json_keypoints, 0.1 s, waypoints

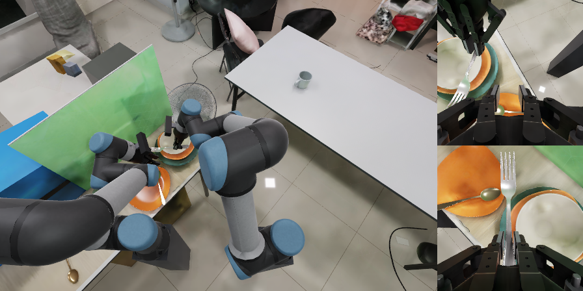R 432 197 187, -8 34 -94, 99 12 -5, 13. L 322 266 243, 20 -46 -87, -92 -40 0, 28. Camera -143 -17 1229, 49 1 -87, 3 -100 1
{"right": {"points": [442.2, 156.0, 299.0, 415.5, 194.9, 187.5, 448.7, 199.0, 185.9]}, "left": {"points": [298.6, 321.1, 346.9, 300.3, 257.1, 242.7, 344.0, 275.9, 242.7]}}

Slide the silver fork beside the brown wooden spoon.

{"right": {"points": [372.0, 164.9, 305.6, 343.7, 207.3, 196.5, 362.8, 214.6, 196.3]}, "left": {"points": [298.3, 320.6, 347.5, 300.3, 256.5, 243.3, 344.0, 275.6, 243.3]}}
